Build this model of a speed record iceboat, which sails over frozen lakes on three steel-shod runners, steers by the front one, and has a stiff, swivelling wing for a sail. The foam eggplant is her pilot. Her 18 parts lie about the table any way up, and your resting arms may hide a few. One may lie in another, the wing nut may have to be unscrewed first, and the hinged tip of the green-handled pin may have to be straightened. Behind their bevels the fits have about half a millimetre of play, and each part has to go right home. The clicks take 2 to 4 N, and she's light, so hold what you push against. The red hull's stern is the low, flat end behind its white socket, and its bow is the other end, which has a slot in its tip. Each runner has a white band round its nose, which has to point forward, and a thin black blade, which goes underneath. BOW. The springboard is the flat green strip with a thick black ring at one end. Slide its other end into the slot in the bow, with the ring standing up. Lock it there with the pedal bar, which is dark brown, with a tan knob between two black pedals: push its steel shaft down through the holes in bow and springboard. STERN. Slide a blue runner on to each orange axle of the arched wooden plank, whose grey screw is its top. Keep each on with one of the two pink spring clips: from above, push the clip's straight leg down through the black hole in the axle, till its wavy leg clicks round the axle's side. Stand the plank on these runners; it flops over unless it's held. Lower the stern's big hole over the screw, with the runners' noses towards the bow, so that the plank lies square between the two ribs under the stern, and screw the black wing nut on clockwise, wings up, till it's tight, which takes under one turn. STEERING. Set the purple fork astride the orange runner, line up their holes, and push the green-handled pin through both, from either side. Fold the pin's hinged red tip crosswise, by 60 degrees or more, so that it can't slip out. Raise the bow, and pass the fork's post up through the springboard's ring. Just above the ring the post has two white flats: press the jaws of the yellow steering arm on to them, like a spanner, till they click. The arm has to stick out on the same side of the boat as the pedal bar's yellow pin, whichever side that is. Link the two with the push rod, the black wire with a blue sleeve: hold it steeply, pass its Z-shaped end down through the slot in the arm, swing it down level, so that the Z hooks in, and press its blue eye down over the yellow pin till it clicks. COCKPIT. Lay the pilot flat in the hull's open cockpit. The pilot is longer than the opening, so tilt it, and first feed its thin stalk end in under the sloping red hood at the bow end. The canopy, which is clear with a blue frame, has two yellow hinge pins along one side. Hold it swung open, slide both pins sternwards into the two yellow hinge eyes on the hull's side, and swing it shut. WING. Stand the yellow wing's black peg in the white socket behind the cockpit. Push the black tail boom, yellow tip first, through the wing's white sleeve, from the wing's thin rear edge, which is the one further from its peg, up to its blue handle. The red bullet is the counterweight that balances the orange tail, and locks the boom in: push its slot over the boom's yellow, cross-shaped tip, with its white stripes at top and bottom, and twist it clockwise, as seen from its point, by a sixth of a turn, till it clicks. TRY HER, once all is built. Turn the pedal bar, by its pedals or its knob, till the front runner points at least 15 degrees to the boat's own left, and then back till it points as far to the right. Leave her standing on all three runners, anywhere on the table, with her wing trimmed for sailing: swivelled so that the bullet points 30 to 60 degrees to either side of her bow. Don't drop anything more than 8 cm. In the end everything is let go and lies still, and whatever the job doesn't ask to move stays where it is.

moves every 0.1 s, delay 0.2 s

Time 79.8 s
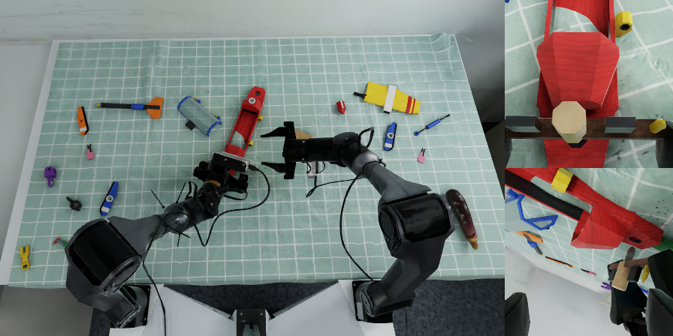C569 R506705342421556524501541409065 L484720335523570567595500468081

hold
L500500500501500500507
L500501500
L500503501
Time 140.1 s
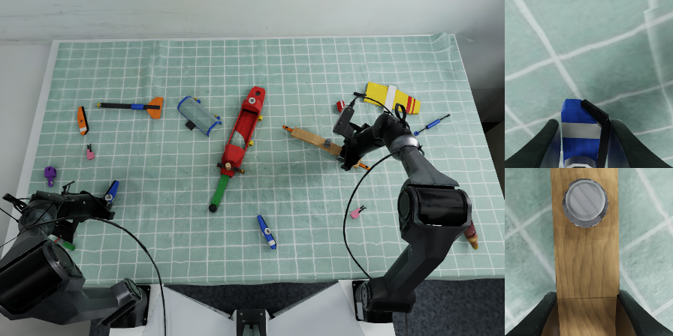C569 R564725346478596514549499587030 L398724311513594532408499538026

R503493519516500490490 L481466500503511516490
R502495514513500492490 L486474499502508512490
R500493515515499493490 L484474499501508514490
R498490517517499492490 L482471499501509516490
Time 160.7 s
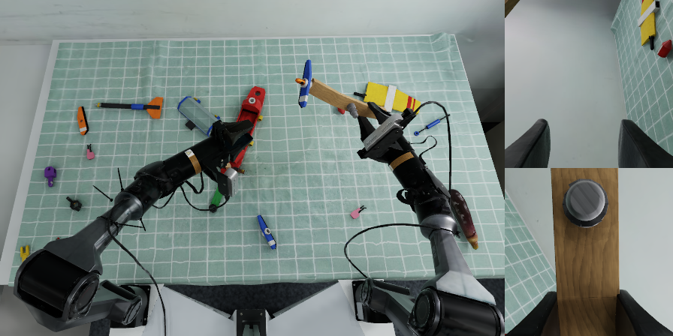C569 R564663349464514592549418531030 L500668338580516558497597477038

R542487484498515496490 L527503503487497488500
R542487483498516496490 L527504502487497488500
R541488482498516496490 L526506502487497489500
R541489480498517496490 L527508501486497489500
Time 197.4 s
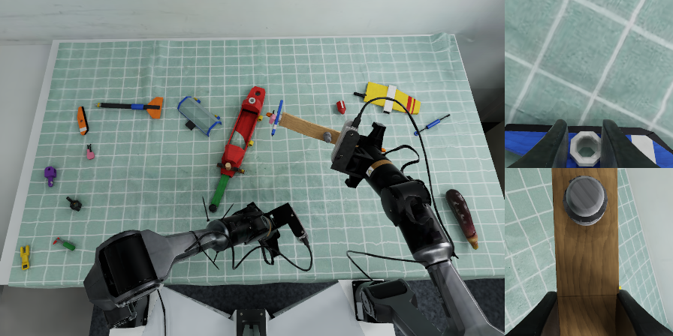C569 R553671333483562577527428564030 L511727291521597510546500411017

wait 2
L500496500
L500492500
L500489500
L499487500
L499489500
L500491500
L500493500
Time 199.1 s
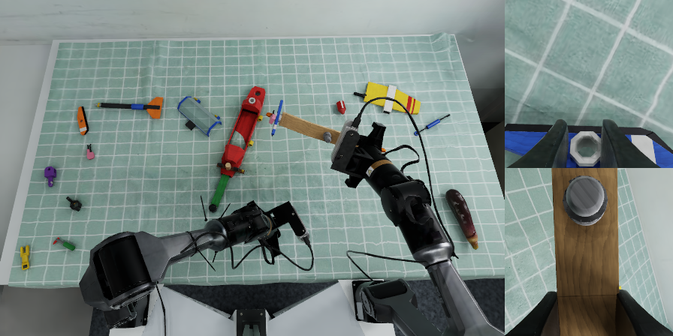C569 R553671333483562577527428564030 L511724291521597510546500411017

hold
L500499510503500499490
L501497520507500497490
L502494533513501494490
L503491543517501491490
L501493535514501493490
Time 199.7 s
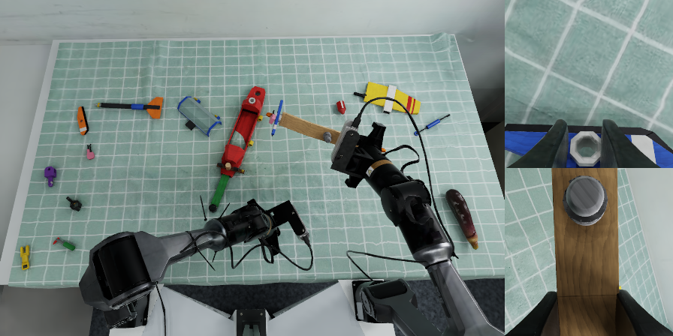C569 R553671333483562577527428564030 L511723295523596516544504410017

L501494535514502492490
L502493537515504491490
L505492537517507489490
L506490535517508488490
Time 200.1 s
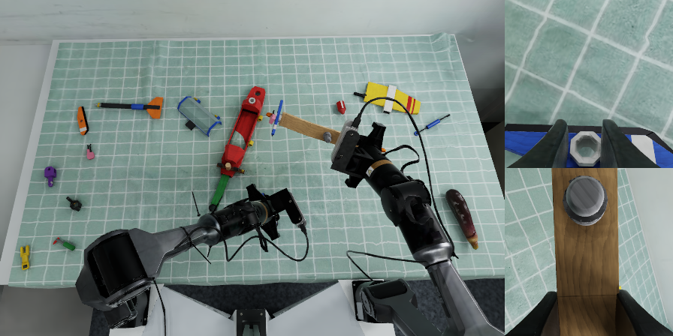C569 R553671333483562577527428564030 L512720307532589531543516411017

L509490527516511487490
L510491520514513486490
L510493509511516486490
L510496501508518487490
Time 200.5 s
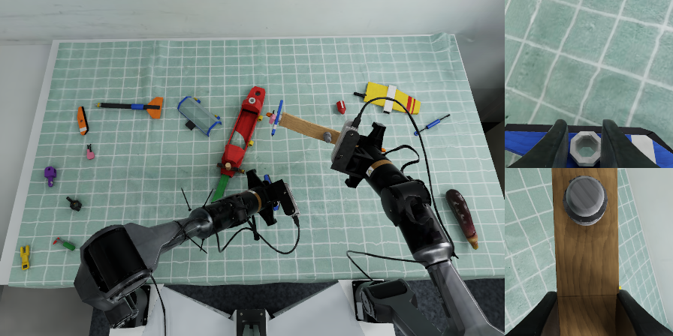C569 R553671333483562577527428564030 L515717318547577542535527411017

L509500491505520488490
L508503483502521489490
L506507475498521489490
L503510469495521490490
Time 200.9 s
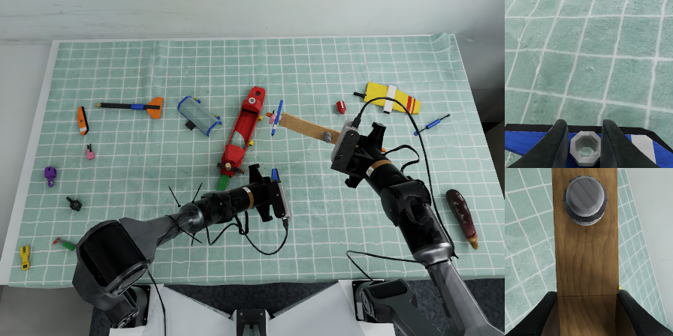C569 R553671333483562577527428564030 L518714317566565537520532407017

L499513463492521491490
L497514460491521492490
L493515457489520493490
L492514458488518493490
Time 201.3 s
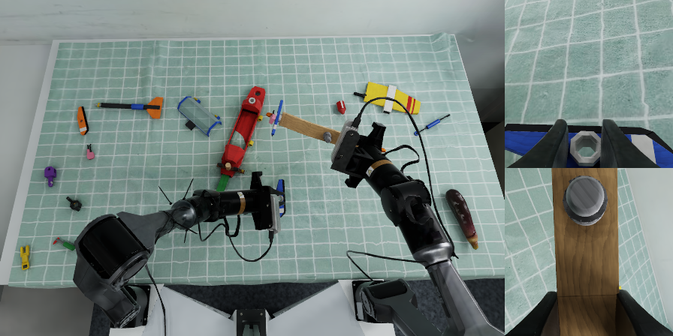C569 R553671333483562577527428564030 L519716308579558517501526404017

L492511468490513495490
L492512473491510496490
L492513477491509497490
L492514479491508498490
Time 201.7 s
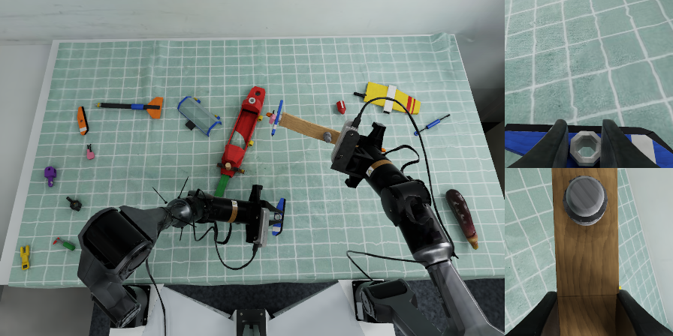C569 R553671333483562577527428564030 L518718297584554498486519403017

L493512482493506498490
L495512487495504499490
L496513492496502499490
L496514495497501499490
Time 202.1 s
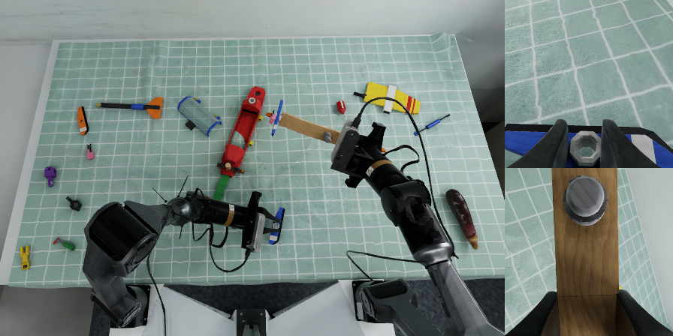C569 R553671333483562577527428564030 L517720292585552489480513403017

L496514495
L496512496
L497511497497499500490
L497511498497499500490
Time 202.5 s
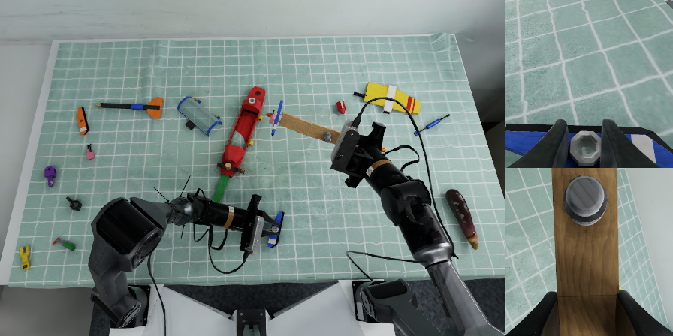C569 R553671333483562577527428564030 L516723291585551487478513403017

L498509498497499500490
L498507498
L498504498497499499490
L498504498
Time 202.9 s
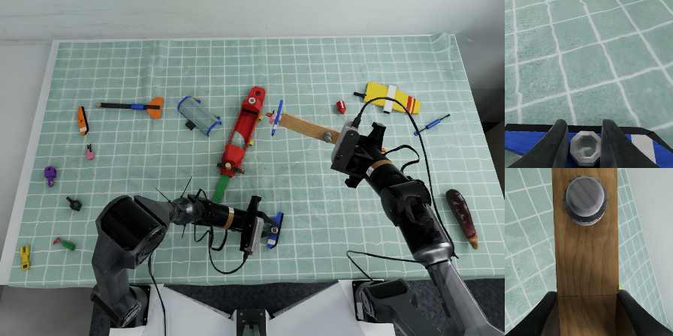C569 R553671333483562577527428564030 L516725291584552487478513403017

L498504498
L498503498
L498502498
hold
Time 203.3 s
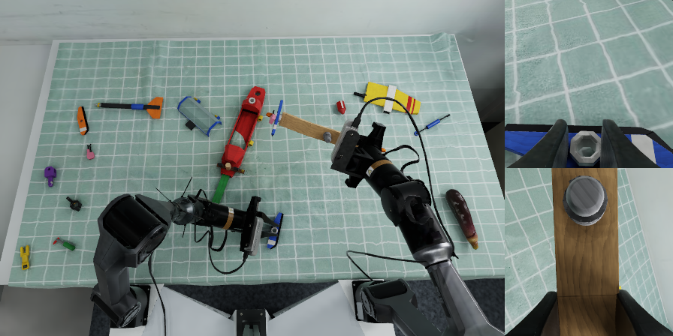C569 R553671333483562577527428564030 L516726291585551487478511403017

hold
hold
L500500500500500500514
L500500500500500500507
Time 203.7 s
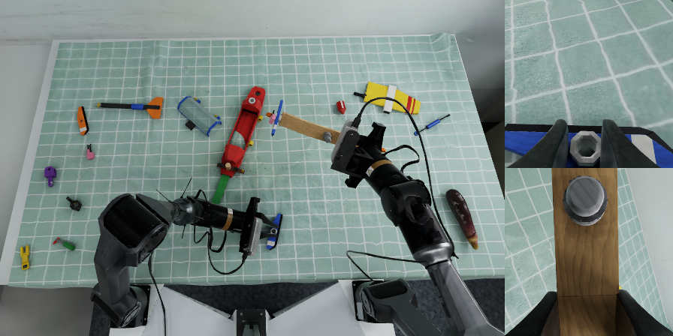C569 R553671333483562577527428564030 L516726290585551487478510403017

hold
hold
hold
hold
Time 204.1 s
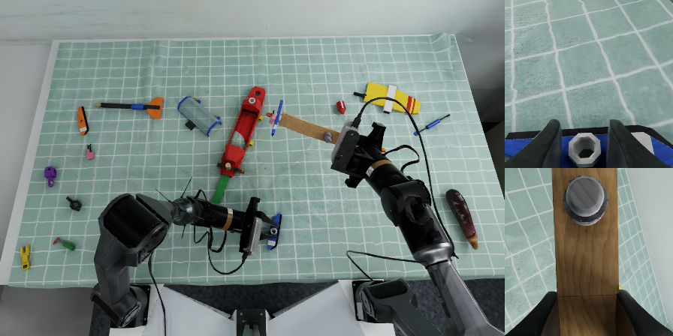C569 R553671333483562577527428564030 L516726290585551487478510403024

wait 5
L495498501
L491496502
L482489502500499500500
L476482501499499500500
L482482507498493503506
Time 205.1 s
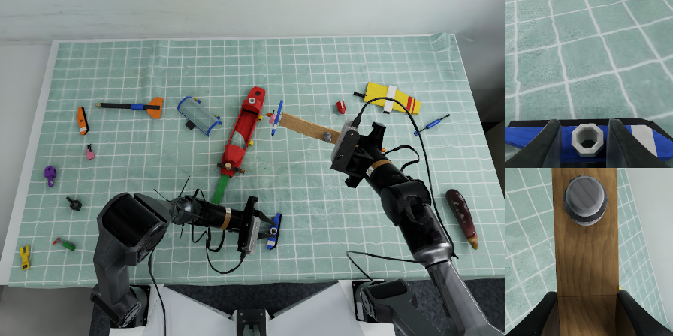C569 R553671333483562577527428564030 L513726291585551488480510403024

L490486513497487505506
L498493524498481507508
L501498532500478508505
L502499538500477508507
